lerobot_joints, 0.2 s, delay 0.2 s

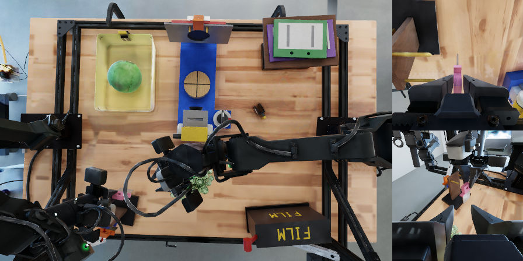R joints 7 114 88 -4 -22 -8, -130 100 203, -47 76 -46, 87 49 -7, 24. L joints -49 83 64 -60 -18 -39, -182 237 137, 5 -33 -94, 99 -14 10, 12. Camera -14 -5 737, 3 2 -100, 2 -100 -2
{"right_j1.pos": 7.0, "right_j2.pos": 113.8, "right_j3.pos": 87.8, "right_j4.pos": -3.6, "right_j5.pos": -21.6, "right_j6.pos": -7.7, "right_grip.pos": 30, "left_j1.pos": -49.4, "left_j2.pos": 82.7, "left_j3.pos": 63.8, "left_j4.pos": -59.9, "left_j5.pos": -17.6, "left_j6.pos": -38.8, "left_grip.pos": 15}

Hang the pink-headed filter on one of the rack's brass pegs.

{"right_j1.pos": 7.4, "right_j2.pos": 114.3, "right_j3.pos": 88.3, "right_j4.pos": -3.4, "right_j5.pos": -21.1, "right_j6.pos": -7.7, "right_grip.pos": 31, "left_j1.pos": -50.5, "left_j2.pos": 82.9, "left_j3.pos": 63.7, "left_j4.pos": -59.7, "left_j5.pos": -17.1, "left_j6.pos": -39.7, "left_grip.pos": 0}
